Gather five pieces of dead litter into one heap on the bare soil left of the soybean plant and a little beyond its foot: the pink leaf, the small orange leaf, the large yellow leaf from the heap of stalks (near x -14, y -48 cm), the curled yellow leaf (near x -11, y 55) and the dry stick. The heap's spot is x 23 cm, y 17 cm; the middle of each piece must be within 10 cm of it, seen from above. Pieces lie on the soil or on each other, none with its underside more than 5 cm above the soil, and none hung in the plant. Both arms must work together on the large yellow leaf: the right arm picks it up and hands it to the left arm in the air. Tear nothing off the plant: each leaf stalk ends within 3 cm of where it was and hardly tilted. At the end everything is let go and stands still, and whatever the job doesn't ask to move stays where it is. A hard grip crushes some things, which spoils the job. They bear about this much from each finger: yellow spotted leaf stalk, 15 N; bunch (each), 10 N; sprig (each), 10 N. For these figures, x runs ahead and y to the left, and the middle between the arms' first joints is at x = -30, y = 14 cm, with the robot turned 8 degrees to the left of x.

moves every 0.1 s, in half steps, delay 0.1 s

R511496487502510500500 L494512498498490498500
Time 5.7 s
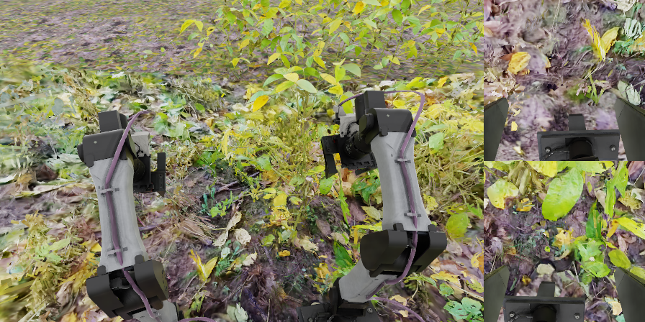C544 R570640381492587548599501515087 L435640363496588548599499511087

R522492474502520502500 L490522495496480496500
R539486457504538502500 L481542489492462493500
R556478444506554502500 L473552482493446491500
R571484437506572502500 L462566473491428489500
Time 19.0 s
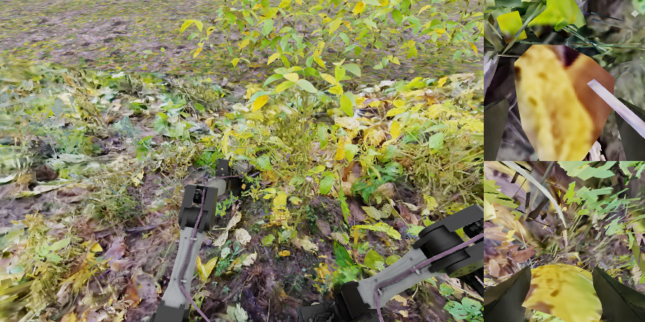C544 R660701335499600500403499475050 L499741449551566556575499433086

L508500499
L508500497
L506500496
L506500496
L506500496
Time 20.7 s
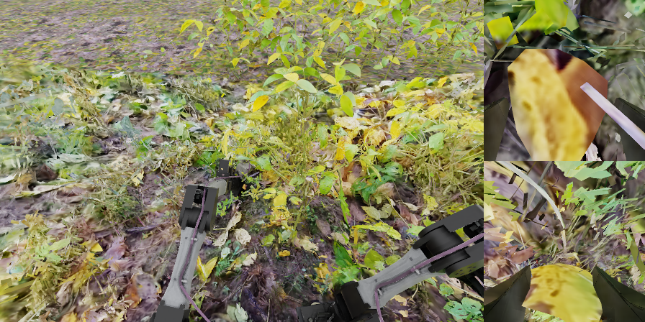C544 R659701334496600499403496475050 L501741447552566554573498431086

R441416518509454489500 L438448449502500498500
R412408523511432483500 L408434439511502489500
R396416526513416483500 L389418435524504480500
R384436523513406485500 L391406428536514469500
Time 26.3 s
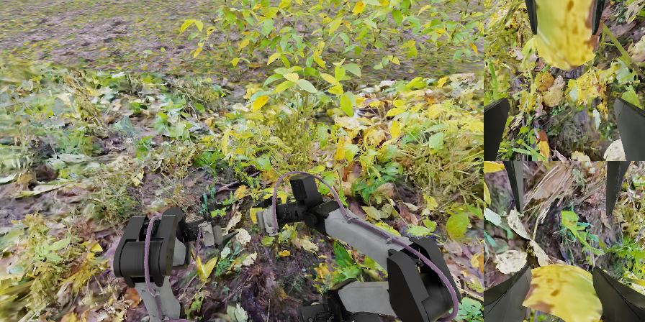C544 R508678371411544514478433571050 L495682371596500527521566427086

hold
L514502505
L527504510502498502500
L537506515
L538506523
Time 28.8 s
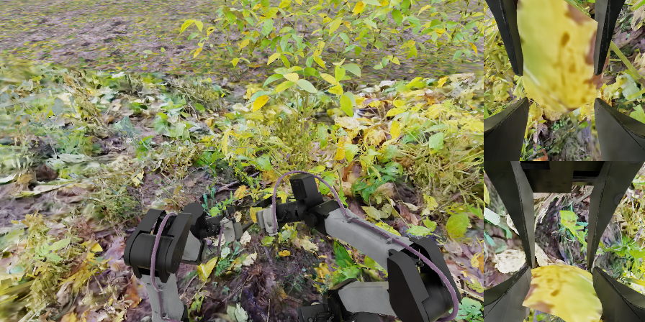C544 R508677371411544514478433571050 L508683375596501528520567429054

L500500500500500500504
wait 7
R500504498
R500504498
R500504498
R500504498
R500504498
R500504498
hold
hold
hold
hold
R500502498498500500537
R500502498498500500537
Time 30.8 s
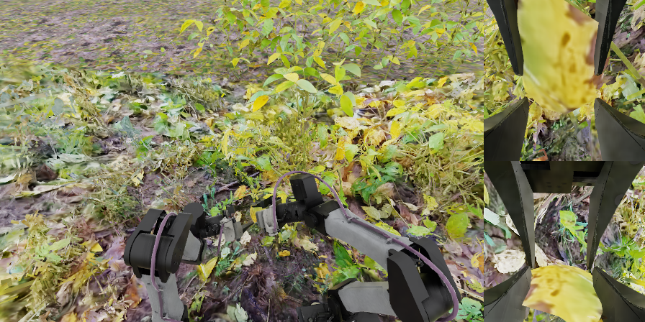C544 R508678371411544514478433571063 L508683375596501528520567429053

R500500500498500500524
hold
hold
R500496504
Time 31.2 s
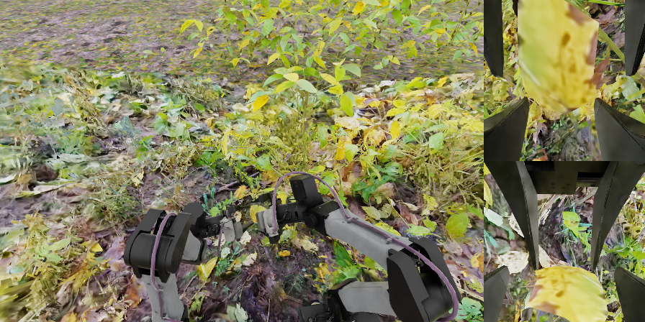C544 R508678370411544513478434572087 L508683375596501528520567429053

R500496504
R500496504
R500494504
R500494504
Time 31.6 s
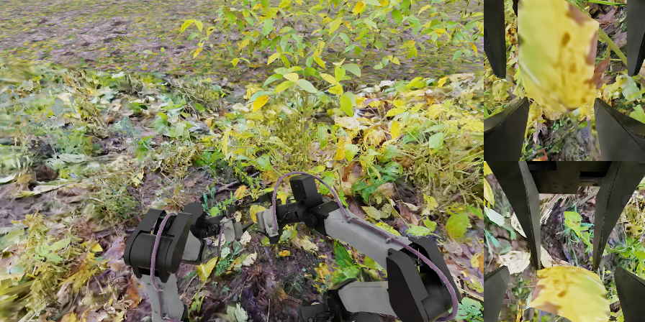C544 R508679370411544513478435572087 L508683375596501528520567429053

R514488503
R530482502
R552466504506500500500
R568450505514500503500
R595446495515508509500 L480502497
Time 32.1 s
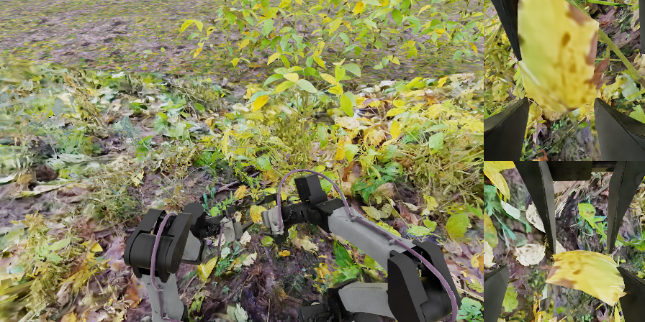C544 R516679368413548511478442578087 L508683375596501528520567429053

R611442488517512513500 L462502493498498500500
R618454477518528523500 L434518497492494499500
R614466472524542530500 L414530494486494499500
R603496466522554534500 L407562511472490494500
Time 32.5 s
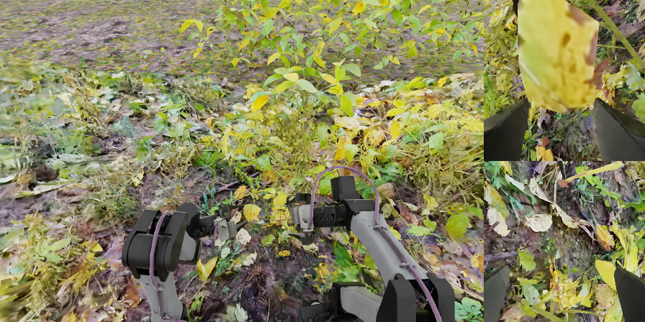C544 R538674365414541531501441581087 L498684378594501534525566429053

R587522464515558535500 L410592525459486491500
R580536478509562537500 L430618549443480486500
R579540488509564537500 L446612574445474484500
R592544503503564538500 L475608594443470486500
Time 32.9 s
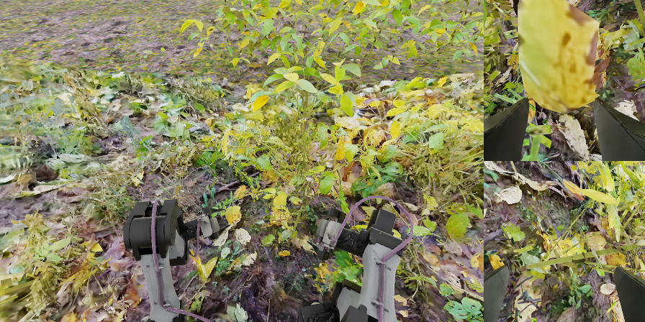C544 R555680361428525565543443570087 L486701386590506543535547419053

R603544514499564540500 L492606610443462486500
R619544521493558540500 L517598618438456493500
R623546519485554545500 L538598615430454501500
R625550521482544551500 L544582606435452513500
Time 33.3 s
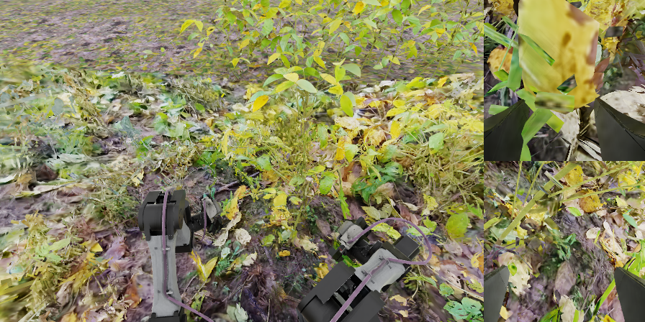C544 R577687365452516586574454549087 L489720403582522553551515415053

R617552519480538557500 L540568603444452522500
R611552520479532561500 L543560589450454530500
R614544525480528559500 L546558582453456535500
R603536524482522557500 L556550582468464532500
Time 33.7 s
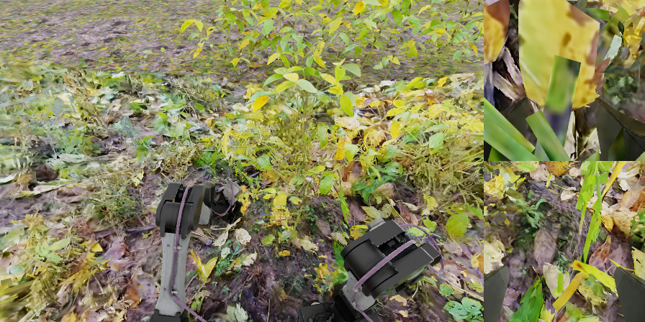C544 R599697370466514593590475537087 L499730416566552554565497424053

R591536521484520551500 L562544587478470526500
R569528513489516539500 L551546574487478517500
R554522508489514535500 L540544561493482512500
R532512502492510523500 L527542542496486506500
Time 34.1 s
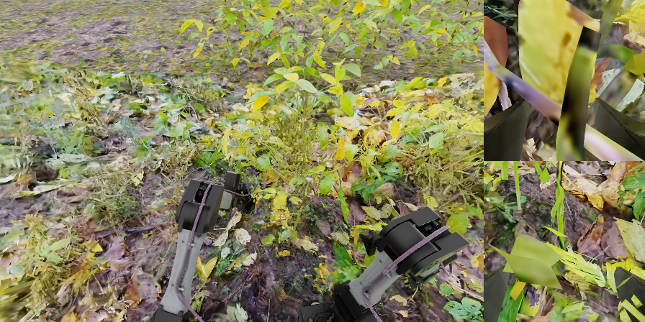C544 R611702374471513595595496530087 L510736429554564555572499430053

R518504499495506514500 L520538532496490502500
R512500497498506506500 L516534521496494500500
R512500497 L517532515496496500500
R510502495 L514524507
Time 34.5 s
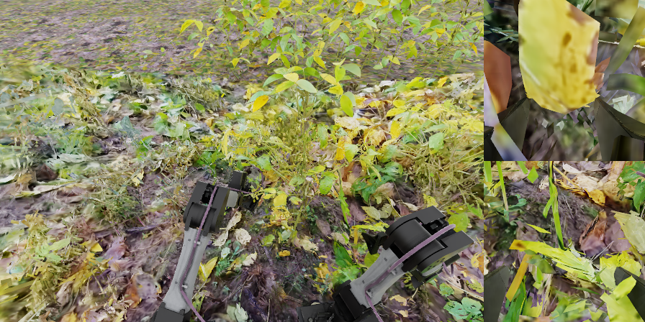C544 R613702374471513595596501529087 L513740434551565557574501433053

R506504494 L510518501
R504504496 L506514496496498500520
R502504498 L504512498496498498520
R500506498 L504512496496498498514
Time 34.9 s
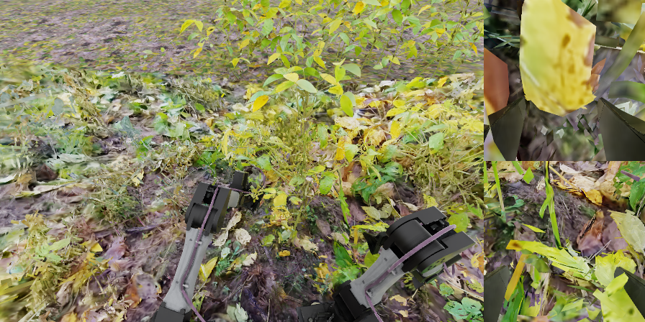C544 R614702374472513595596502528087 L514741434551565557574501433072

R500506498 L504512496
R498506498 L504508496
R496504498 L502504498
R496502498
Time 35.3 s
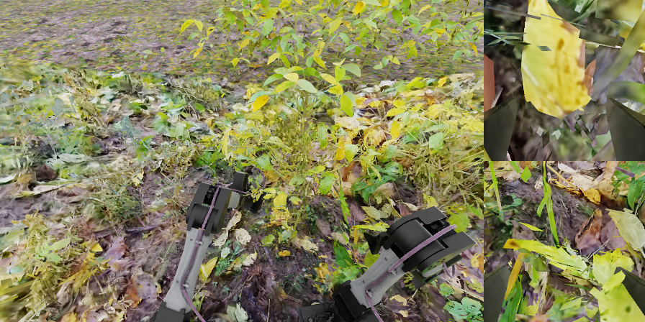C544 R614702374473513595596502527087 L514743434551566556575499434073

hold
hold
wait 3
R507502519500492500500 L489486489
R515506537498484500500 L478474478
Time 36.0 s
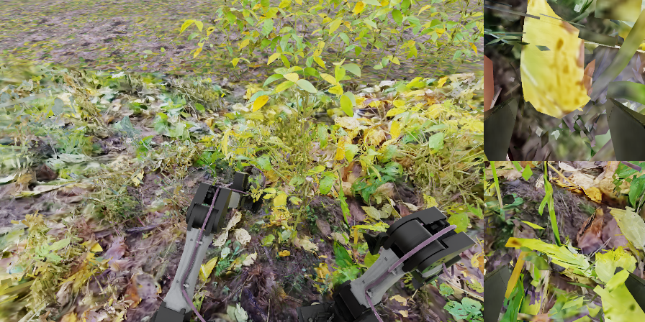C544 R613703374473514595596505527087 L514743434551566556575499434073

R533510571500474498500 L455460453
R543508597507466490500 L440432439502498498500
R546512614509464489500 L422426418505490488500
R545512622511464489500 L413424407509480481500
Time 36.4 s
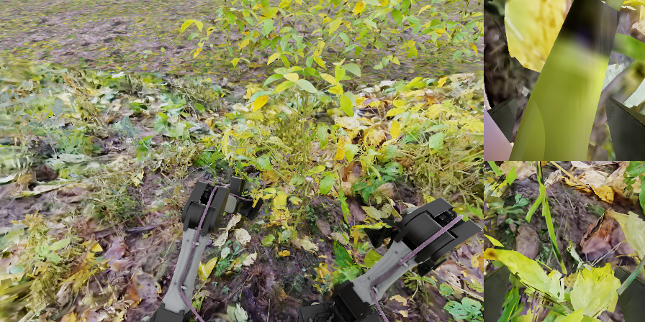C544 R619707385459516590591513540087 L507741422550567555576497435073

R541512625513466489500 L430432384504466470500
R538512629515468487500 L456444368499452462500
R532514629517470489496 L493446355491442465500
R526514630517470489500 L513446353484434473500
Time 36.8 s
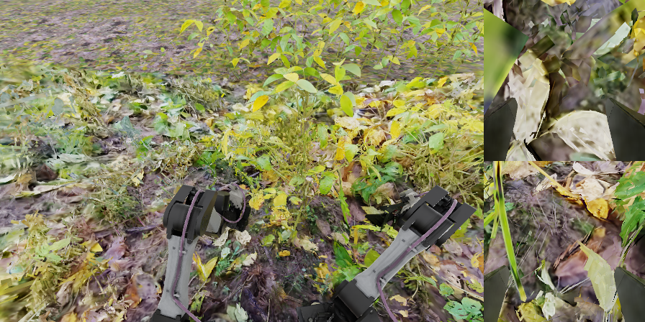C544 R626712405444516581583513554086 L497733401546558567587487452073

R521518628515474487500 L539438358487434485494
R517522628515474481500 L542432371494430494494
R503530619505478482500 L541440383498426502490
R495544614502478478500 L540450391501422508493
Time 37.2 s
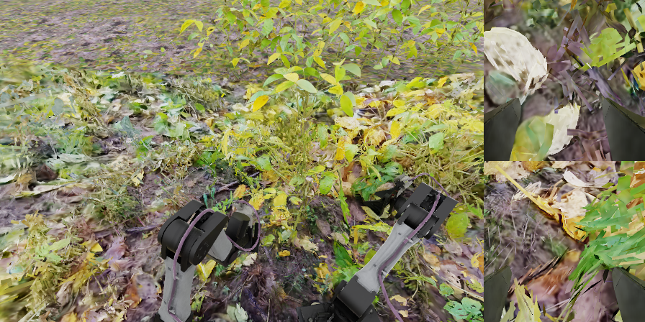C544 R630717425435517574575507565083 L511726374532565569595482474065

R474562602492480477500 L540460417507422509490
R460576599488482473500 L548454451518424505494
R446578582488486477500 L559460488522426500491
R440582572487490481500 L558484502518430499494
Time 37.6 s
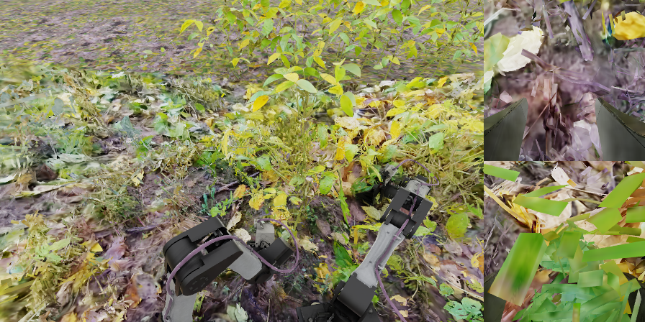C544 R627721439430523567570503572080 L521724357501571570600497502053

R440598556485494483500 L547516512514436499493
R500500500500500500500 L500500500500500500500
R500500500500500500500 L500500500500500500500
R496506502505498492500 L483492491495506512500
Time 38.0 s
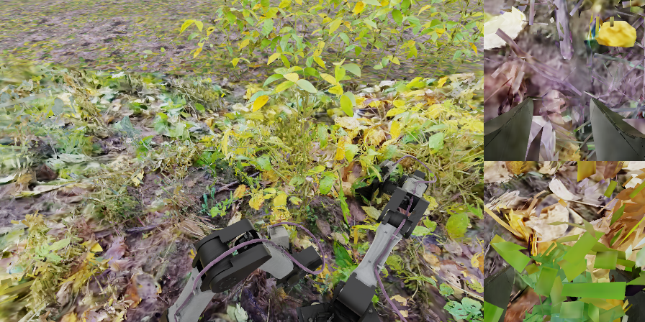C544 R626720440429522567570507571081 L526728355490571570599499515046

R495504510505498492500 L498490502
R497506508503498492500 L498494506
R499506508501498492500 L492498503
R499504508501498490500 L490498503
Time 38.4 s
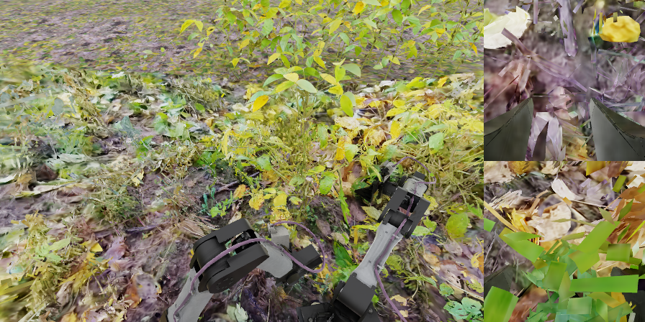C544 R626720439429521568570506571082 L527727355489572569599501515046

R499504510501498492500 L490498503
R496506506 L492498501
R496506506 L494498502
R494508504 L494498502
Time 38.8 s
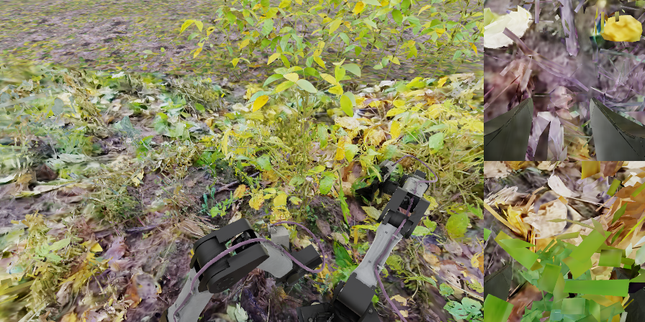C544 R627720440430523568570504571082 L526727355488572569599502515046

R494508504 L496498502
R494508504 L496498502
R494508504 L496498502
R494508504
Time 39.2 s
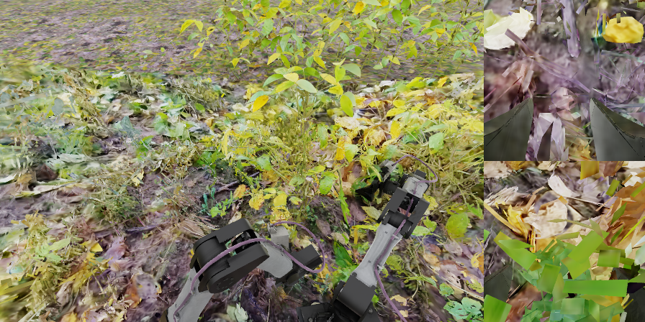C544 R627720440430523568570504571082 L526727355488571569599502516046

R494508504
R494508504
R494508504
R494508504
R494508504
R494508504
R488508501 L500502500500498500500
R482508499502500498500 L500506502
R476510494 L500508506
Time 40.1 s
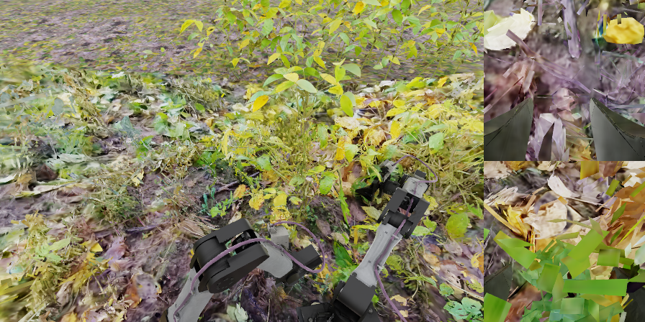C544 R627720440430520568570502571081 L526727355487571569599503516046

R471508492 L501510508500496498500
R467506489492500503500 L499514508
R465504487490502505500 L501516510500494500500
R469498488487502507500 L501514512502494498500
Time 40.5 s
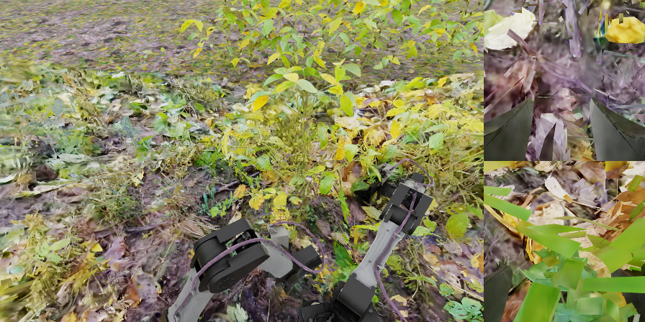C544 R626722440431520569570495571082 L525728355486571569599504516046

R469494488485502509500 L505510514502492496500
R473488490489502507500 L507508517502492496500
R473484490491504507500 L509510519502492496500
R471482490491504507500 L509510519502494496500
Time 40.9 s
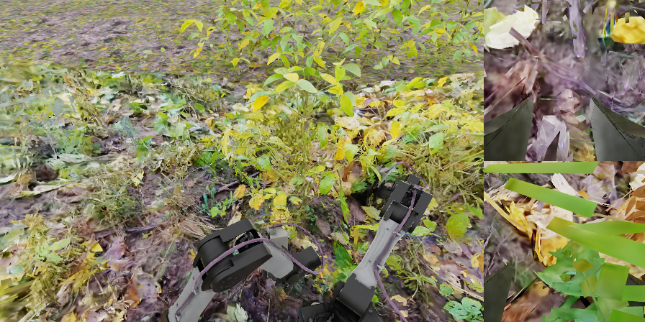C544 R623724438431521570571496571082 L525729356485571569598504517046

R471478490491502509500 L509508519502494496500
R471474490493502510500 L510508521502492494500
R477468492497502508500 L512508521502492494500
R474466494495502508500 L511508519502492494500
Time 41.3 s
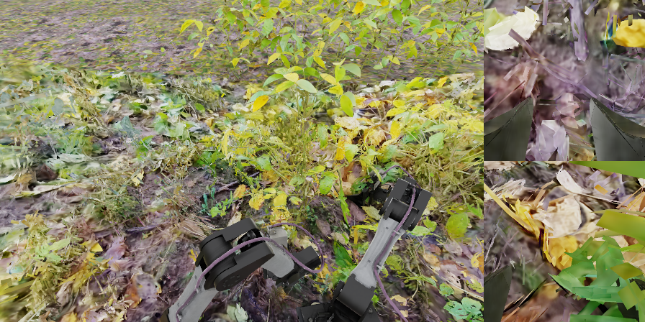C544 R619727437432521570572498570082 L525730357483571568598504519046

R476464496495502508500 L511508519502494494500
R478462500498502506500 L509510519502494494500
R478462500498500506500 L510510521502494494500
R478462500498500506500 L511510519502494496500
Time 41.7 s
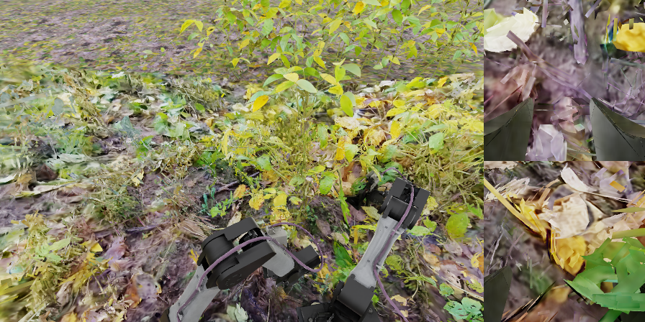C544 R616729437433522571572500569082 L524732357483571568598504520046

R478460500 L513508519502492494500
R478462500 L513508519502492494500
R482460501 L511506519502494494500
R484460501500502504500 L509508519502494496500
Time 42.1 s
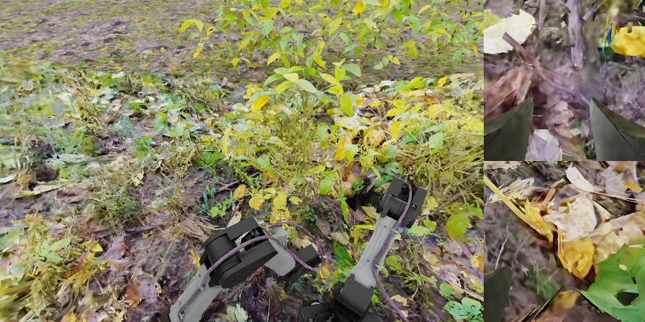C544 R614731437433522570572501569082 L525733358482571568598504522046

R484460503 L509508519502494496500
R480464502 L509510519502494496500
R480464504500500506500 L509510519502492496500
R480466504 L509510519502492496500
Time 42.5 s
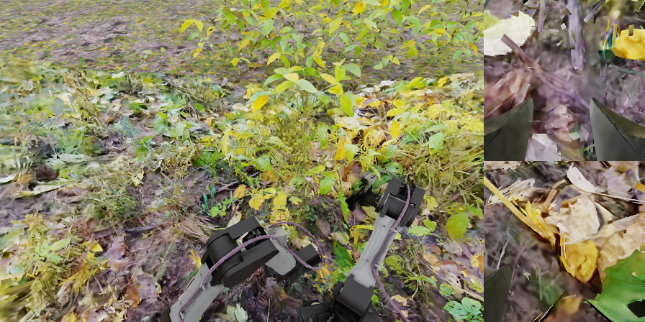C544 R612732438434522571573499568082 L525734359481571568597504523046

R480468502498500506500 L509510519504492496500
R480472502498502506500 L507510519502494496500
R484472503 L505508516502494496500
R482472503496500506500 L507508519502494496500
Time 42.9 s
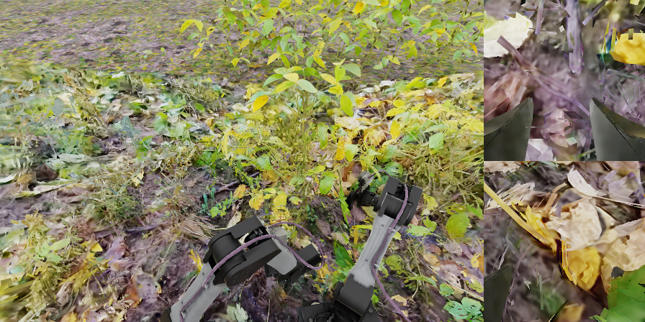C544 R610733439434522572574499568082 L525735360480571568597504525046

R484474503496500506500 L509510519502494496500
R483476507 L509512519502492496500
R483478507 L509512519502492496500
R482484505498500506500 L509510519502492494500
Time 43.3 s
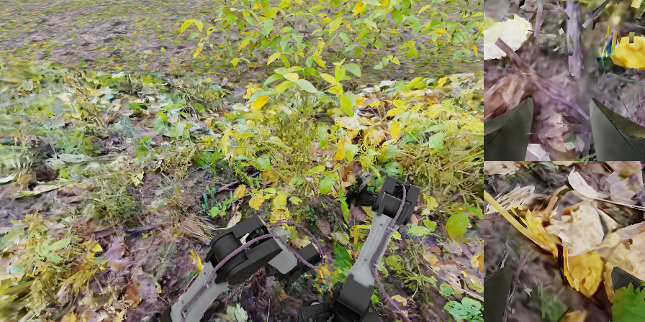C544 R609732441435523572574499567082 L526736361479570568596503526046

R482490505496500506500 L507510519502492496500
R480496501493500508500 L505512518502492496500
R482500503493500508500 L507512519502494496500
R484502505494500506500 L505512518502494496500
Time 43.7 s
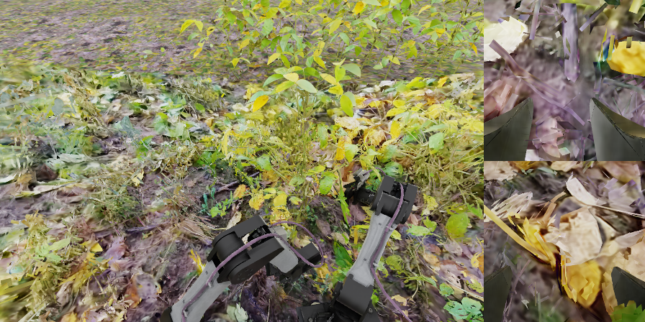C544 R607732442435523572574498567082 L526737362478570568596503528046

R484508505494500506500 L507512519502492496500
R485510507496500506500 L508512521502492496500
R487508511496500506500 L508512521502492496500
R489506511496500506500 L507512519502492496500
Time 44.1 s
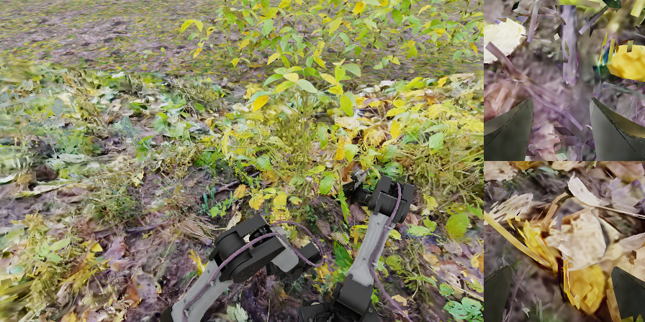C544 R605734444435524572574499567082 L527738363478570568596502529046

R491498509498500506500 L505510516502494496500
R491498511 L503508514502494496500
R491500511496498506500 L501508512
R491504513496498506500 L501508512
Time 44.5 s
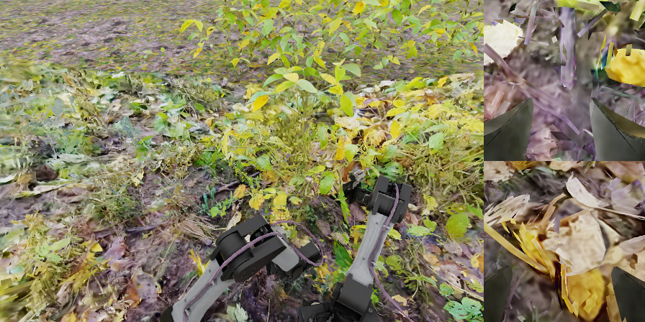C544 R605735446435524572574499567082 L527739364477570568595502531046

R491504513496498504500 L501508512
R489504513496498504500 L501506512
R489504513496498504500 L503504510
R491502509496498504500 L506500506
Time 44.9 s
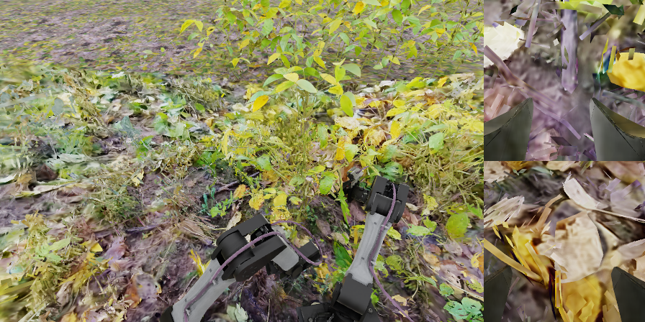C544 R604737448435525572574499567082 L526740365476570567595502532046

R491504509496498506500 L504500502
R491504509
R491506511
R489506511496498506500
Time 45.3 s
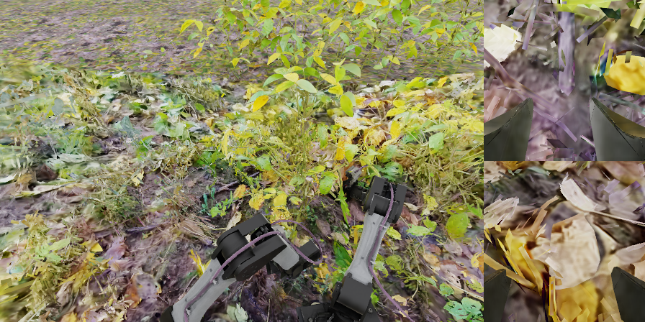C544 R604738450435525571574499568082 L527740365476570567595501533046

R489504513496498504500
R491502511496500504500
R494502506496500504500
R496500500496500506500
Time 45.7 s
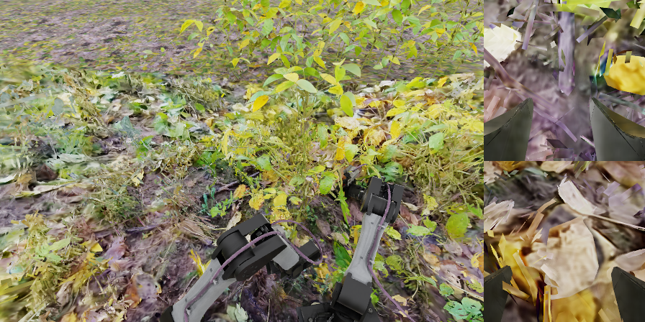C544 R603739452434526571573498568082 L527740365476570567595501533046

R496498498496500506500
R496498498496500506500
R496498498496500506500
R496498498496500506500
R496498498
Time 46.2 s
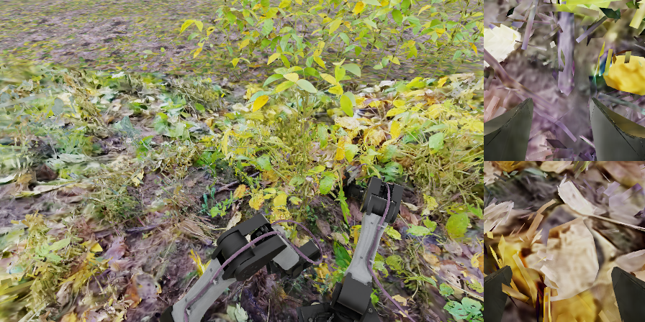C544 R603739452434526571573500568082 L527740365476570567595501533046

hold
hold
hold
hold
